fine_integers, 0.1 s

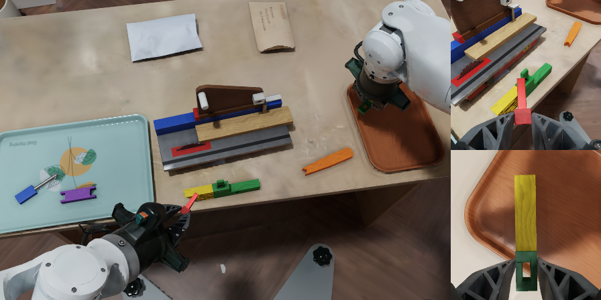R 518 -328 62, 10 -15 -98, -83 -56 0, 17. L 303 92 133, 52 -56 -64, -73 -69 1, 14. Camera 87 43 824, 43 -6 -90, -14 -99 0
51834,-32796,6153,26905,-14238,2482,1713,30327,9228,13284,23693,-10136,10967,1421

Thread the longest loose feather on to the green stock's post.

48959,-28566,7667,29226,-9737,2635,0,30329,9251,13279,23699,-10129,10983,0
